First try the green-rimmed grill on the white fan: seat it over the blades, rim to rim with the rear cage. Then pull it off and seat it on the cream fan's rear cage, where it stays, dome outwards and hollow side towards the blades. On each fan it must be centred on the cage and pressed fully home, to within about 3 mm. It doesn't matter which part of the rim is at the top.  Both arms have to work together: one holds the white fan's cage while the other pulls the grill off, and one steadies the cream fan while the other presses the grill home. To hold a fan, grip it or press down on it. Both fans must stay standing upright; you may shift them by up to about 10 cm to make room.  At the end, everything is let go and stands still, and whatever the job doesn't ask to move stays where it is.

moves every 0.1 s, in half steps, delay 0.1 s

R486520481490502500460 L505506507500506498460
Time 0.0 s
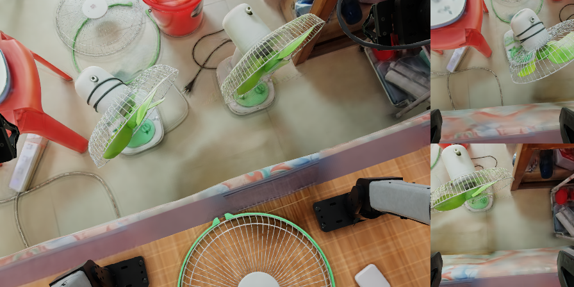C576 R576625337488588547596499528098 L411625287490590543597499525098

R471540463482504500460 L510512512498510498460
R460556447474506499460 L516518520499514496460
R475538454480508500478 L517518518497514495460
R480534449478512498487 L524524525497522493460
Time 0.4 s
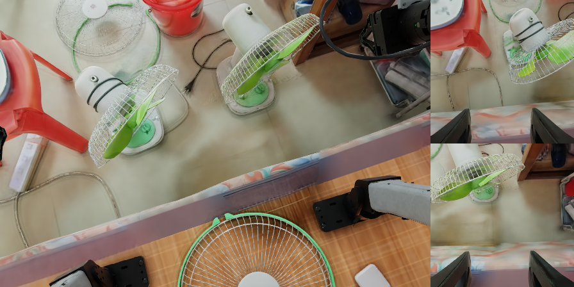C576 R571631333487591538595501530045 L412626288491590543597499523041

R477540444476514497500 L530530533498528491479
R467554430470514498500 L539538538498534489494
R478540445476512499500 L533530531498528491500
R484538446476514497500 L533528531500530492500
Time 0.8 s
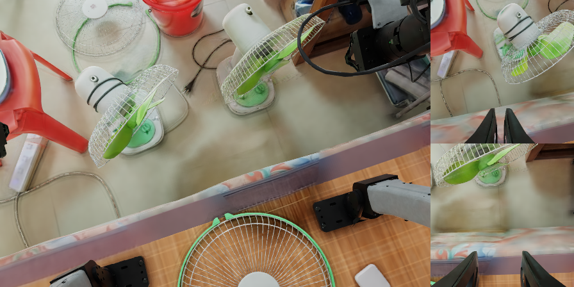C576 R565638326488595528596504527038 L415631292499591541599496512009

R479540443476514497500 L534528535500532492500
R469554431470514496500 L541538539500536490500
R480538445476512495500 L534530531500528492500
R482536445476514495500 L535530529500530492500
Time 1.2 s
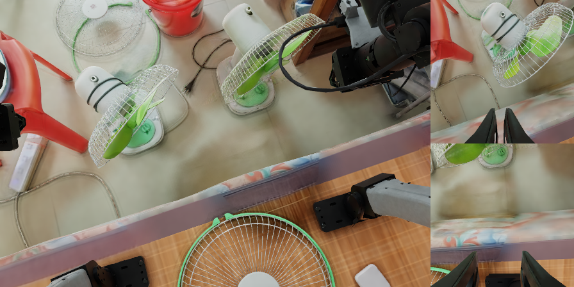C576 R560645318490598516597506524038 L419636297507592539600493499009

R479538443475514495500 L538528532500532490500
R469552429468514496500 L543538537498536489500
R478536447476512497500 L535532528498530489500
R478536445474514497500 L537534528500530490500
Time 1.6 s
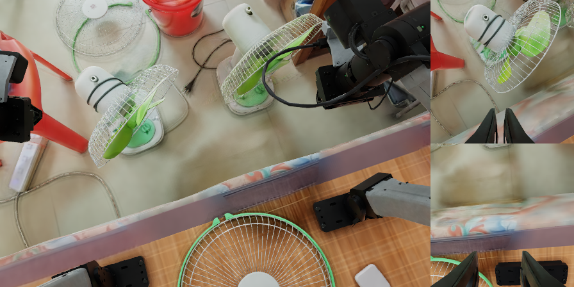C576 R555653310493600505598506520038 L423642303516592536598490484009

R471538441472514496500 L539532528500532490500
R462550427464514495500 L548540534500538488500
R472538445470512496500 L538534526498530489500
R473536443472514496500 L538534524498530487500
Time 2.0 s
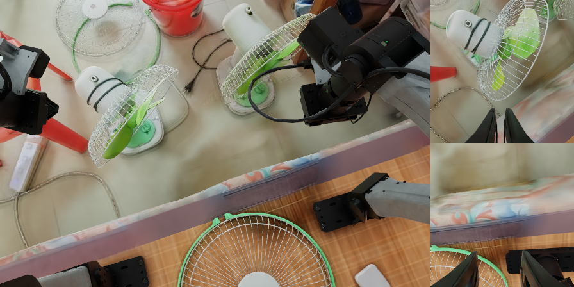C576 R550659302496600493599506516038 L428647308523592533595486470009

R471538439470514496500 L542534525500532488500
R464546423466512495500 L549540530498536487500
R475534442472512496500 L540532522500530488500
R473532442472514496500 L540532522500530488500
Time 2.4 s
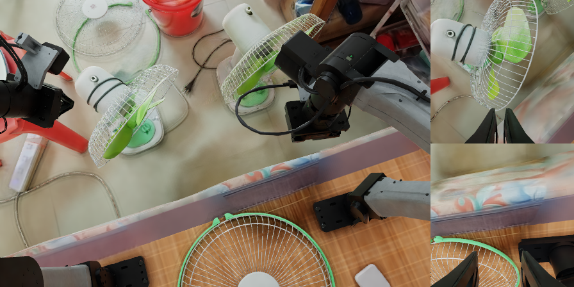C576 R546665295497598483599506513038 L431652312530591529590483460009

R470534437470514496500 L542530525500532488500
R462544423465514493500 L551540531499536485500
R473532440471512494500 L542528523500530488500
R471528443471514494500 L542524525502530488500
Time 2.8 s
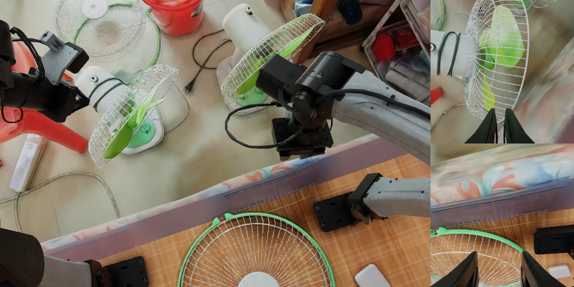C576 R540671286498596471599505509038 L436659316537590522583479448009

R468530438471514494500 L544520527505532487500
R462540425465512493500 L551530533503536484500
R473528440471512494500 L542526523503528486500
R473524442471514494500 L541526518503528486500
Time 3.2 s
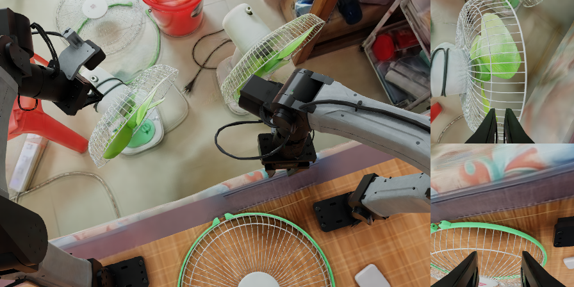C576 R535677278498592460600504505038 L441665321542589517574477437009

R475522442473512494500 L541518518505528487500
R476526436471510492500 L543522521503528486500
R481524441473510491500 L541524518500526488500
R485516452477510491500 L534518513500522488500
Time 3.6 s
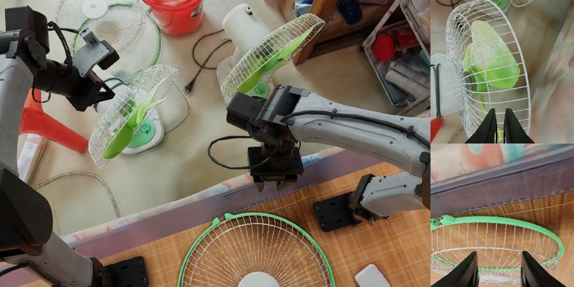C576 R530682270497587450600503501038 L446671324547588512565475428009

R490512459481510492500 L531508510500518488500
R497512463483508493500 L527504507500516488500
R503510466485506491500 L525504505500514490500
R506508471485504491500 L526504501498512489500
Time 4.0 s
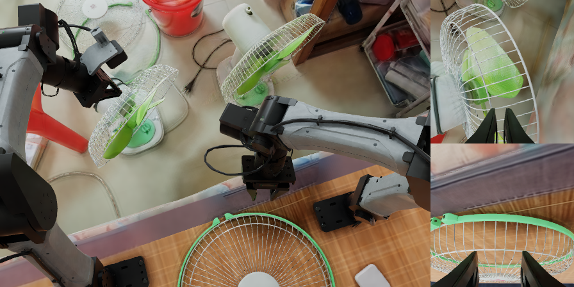C576 R527685267496585447600503498038 L447673327549587510560475424009

R506508471487504491500 L527506499498512489500
R508508471487504491500 L524504501498512489500
R510508471487504491500 L524504501498512489500
R509504477487504491500 L520500500498508489500
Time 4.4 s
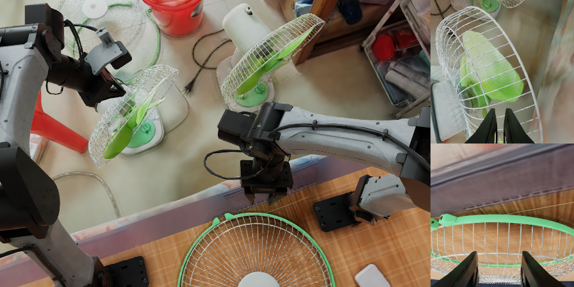C576 R526687265496584445600503497038 L449675328550586508556475421009

R510500480490504490500 L519498496496506491500
R512498482490502490500 L517496495496506491500
R514496482490502490500 L517496495496504491500
R513496484490502490500 L516496493496504491500
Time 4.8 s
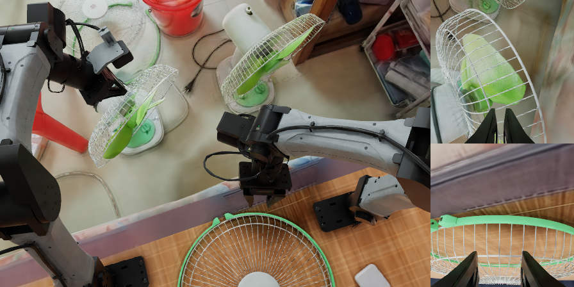C576 R526687264495583444600503497038 L449675328550586508555476420009

R515496485492502490500 L516496491496504491500
R515496487492502490500 L514496491495504493500
R513494488493500493500 L510498492495502495500
R512496490495500493500 L505498495
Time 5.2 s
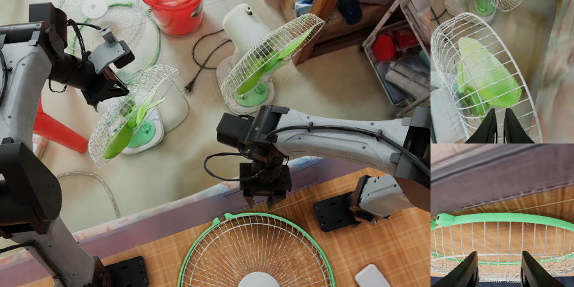C576 R526687263496582442600501496038 L451675328552585506553473420009

R507498493 L503498496
R504500499
hold
hold
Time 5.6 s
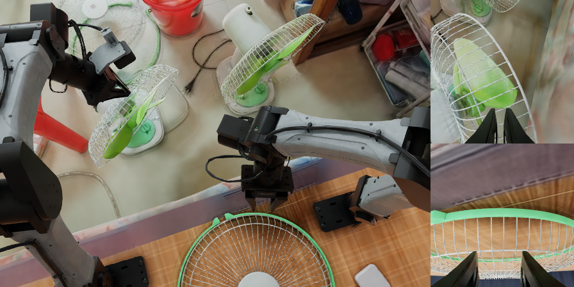C576 R528687262499581441600499496038 L452675327554584505553471420009

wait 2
R501502496500504502500
R504506491500506502500
R505508487499510504500
R499504485502512509500
R490502490504510511500
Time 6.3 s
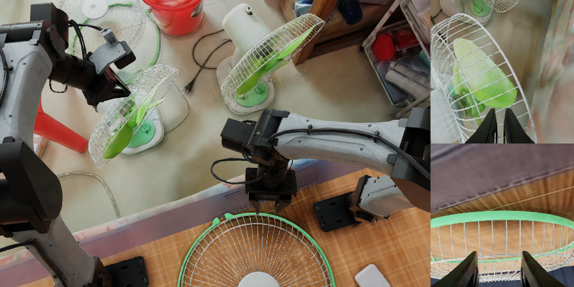C576 R531688260500580439600495493038 L452675327554584505553471420009

R483504493504506513500
R480506496502504511500
R482508496502502509500
R483508494502502509500
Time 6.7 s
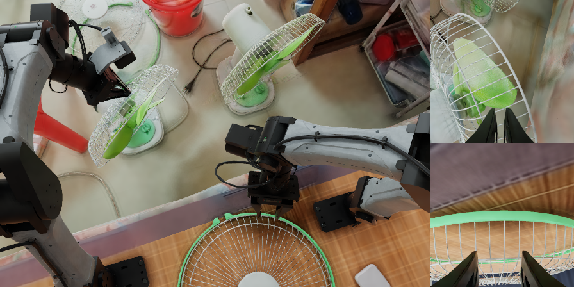C576 R531689258497580440599496490038 L452675327554584505553471420009

R485508495502500509500
R487508495503500507500
R486504497503500507500
R488504500503500507500
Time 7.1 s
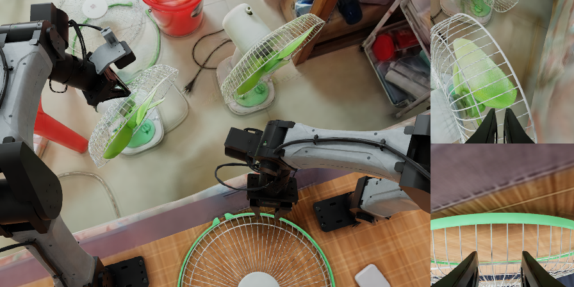C576 R530691257496580440599497490038 L452675327554584505553471420009

R489502502501502506500
R489502502501502506500
R489500502501500506500
R489500502503500507500
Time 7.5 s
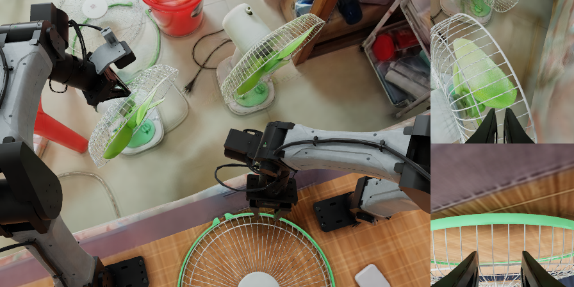C576 R530691257496580440599498490038 L452675327554584505553471420009

R491500502
R494500501
hold
hold
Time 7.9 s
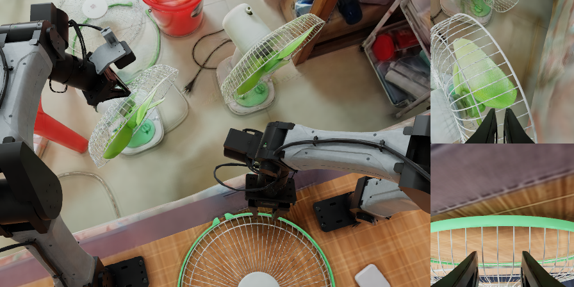C576 R529691257494580441599499490038 L452675327554584505553471420009

hold
hold
hold
hold
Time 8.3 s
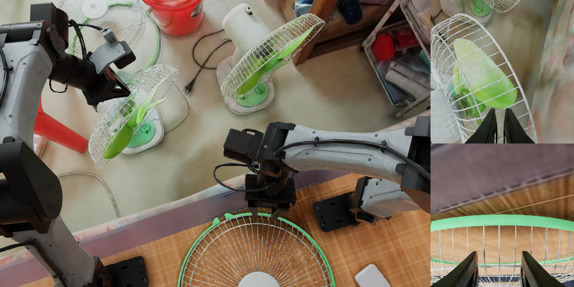C576 R528691257494581441599501490038 L452675327554584505553471420009

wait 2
R500504498
R499508494
R498516489
R496520487
R495520487
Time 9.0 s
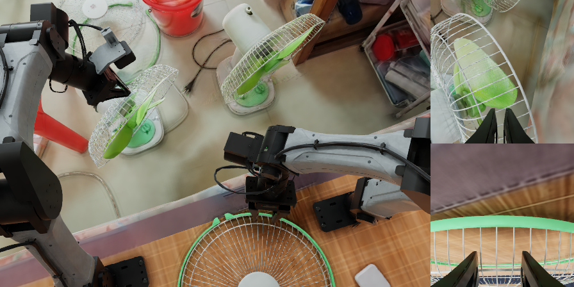C576 R529692255494581441600500491038 L452675327553584505553472420009

R492520488
R494518491
R495516493
R495512495
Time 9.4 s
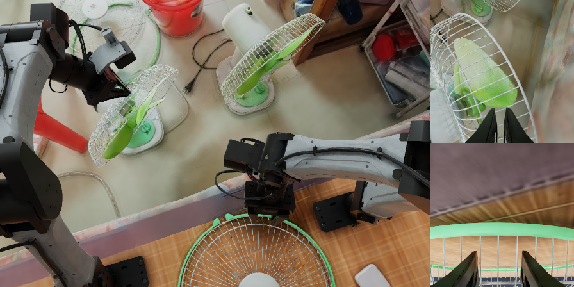C576 R529695254493581442600501491038 L452675327553584505553472420009

R496508497
R498508500
R498508500
R498508500
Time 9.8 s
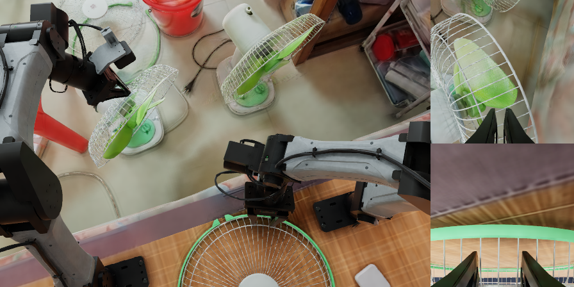C576 R528695253493581442600501490037 L452675327553584505553472420009

R500506500
R500504500498500498463
R500502500500500500463
R500500500500500500472
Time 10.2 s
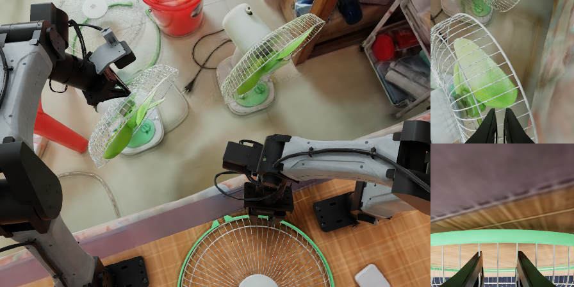C576 R528696253494580441600501490029 L452675327553584505553472420009

R500500500500500500472
R500500500500500500471
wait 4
R498494502
R495486503502500502490
R485468511507496507490
R476452518512494513490
R462424529520490522490
R456402536527488530490
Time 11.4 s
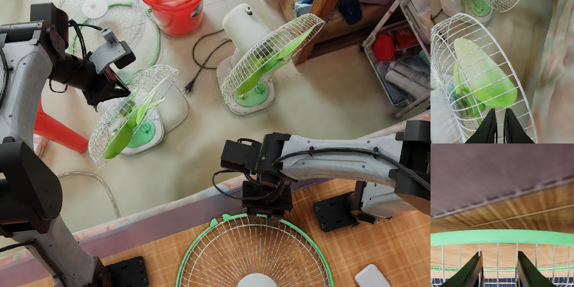C576 R526692255492583444600503491029 L452675327553584505553472420009

R455384540531484537490
R457374540535482538490
R465372540538480536490
R470370539538478536490
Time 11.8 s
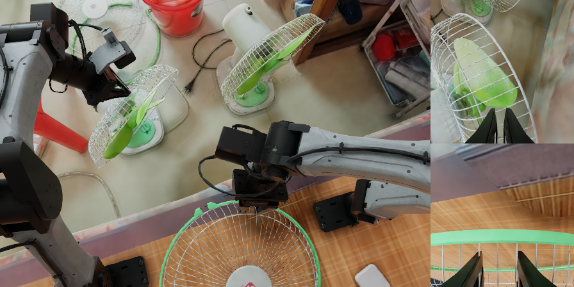C576 R517676262480589458598522500029 L452675327553584505553472420009

R474374540538478534490
R474374540540478533490
R474378540540480533490
R471378541542480533490
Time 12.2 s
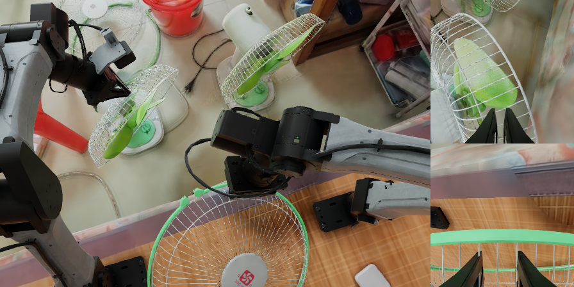C576 R513662268471592472593533512029 L452675327553584505553472420009

R473380542544480533490
R471380541546480534490
R469384543548480534490
R469386545549480532490
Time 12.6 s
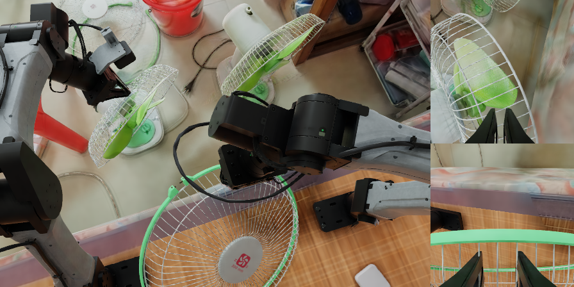C576 R508648275462592488587540528029 L452675327553584505553472420009

R474406538542484527490
R478426530534488523490
R484452517521492517490
R487462512514494513490
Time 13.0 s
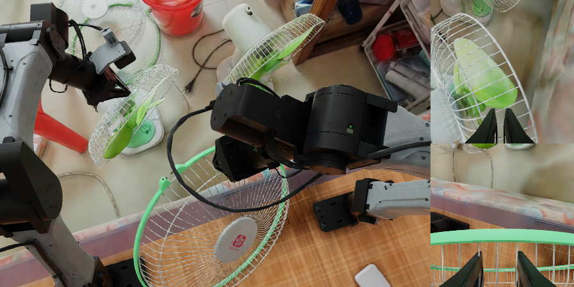C576 R505639280455589501581541542029 L452675327553584505553472420009

R486462507509496514490
R486462507509496514490
R488464508509498514490
R488464508509498514490
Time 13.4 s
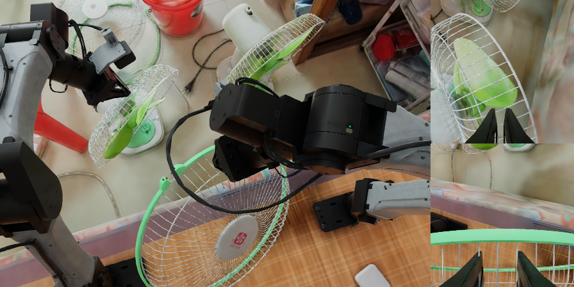C576 R505639280455589501581540543029 L452675327553584505553472420009

R489468506507498514490
R489474504504500513490
R492480500502500511490
R494482499500500508490
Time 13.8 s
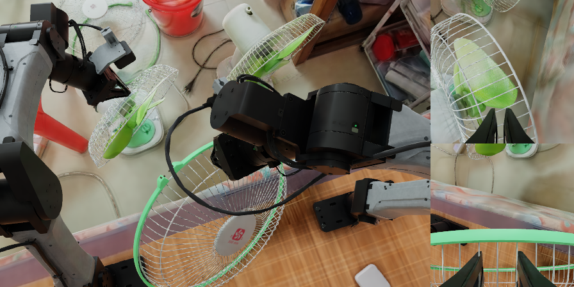C576 R504637281453588504579541546029 L452675327553584505553472420009

R496486499501500506490
R498490498
R500496498
hold
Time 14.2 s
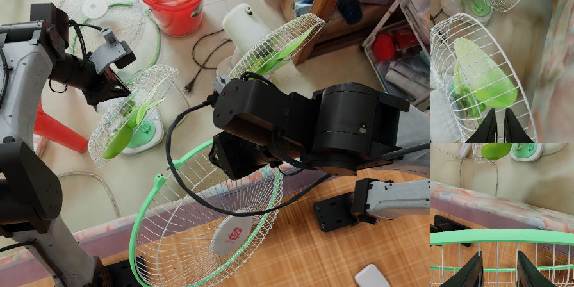C576 R503634281450586504578543546029 L452675327553584505553472420009

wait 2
R497496504502500500490
R493490505505498503490
R485470513515496505490
R477456522525494507490
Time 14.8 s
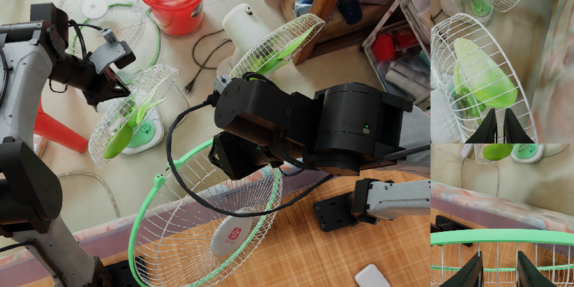C576 R503633281449586505577543547029 L452675327553584505553472420009

R467444532537492509490
R462448539544492507490
R456458544548490504490
R450462547551490502490
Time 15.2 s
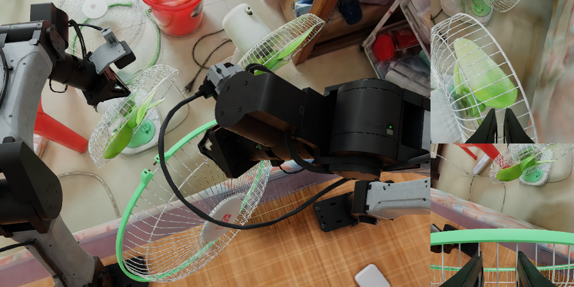C576 R499623284441579515571541557029 L452675327553584505553472420009

R445472552553492500490
R438476553555492499490
R434486554557494499490
R430488555560494498490
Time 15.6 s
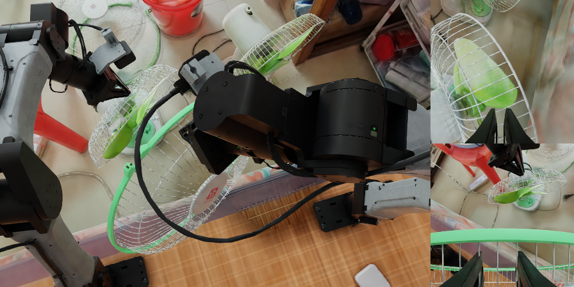C576 R491619290439574528566527570029 L452675327553584505553472420009

R428488555562496498490
R430488553560496498490
R446488544547500499490
R453484540543502498490
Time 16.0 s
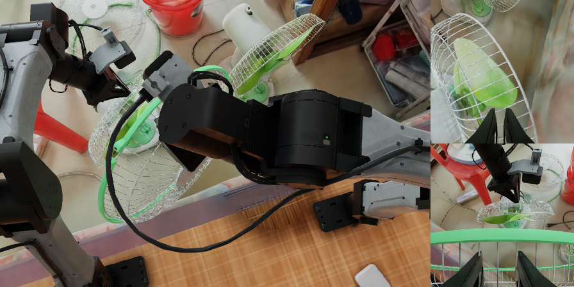C576 R482618295438567541562509578029 L452675327553584505553472420009

R460484535539502498490
R461484533537502497490
R463484531533504498490
R470480529529506500490
